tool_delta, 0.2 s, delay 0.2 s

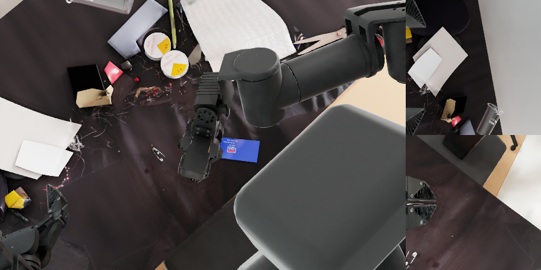R -22 995 90, -12 87 -48, -97 1 26, 7. L -326 823 40, -28 60 75, 92 -4 38, 108. Camera 1028, 0 98 18, 100 0 0

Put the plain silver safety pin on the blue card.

R490471464515500471493
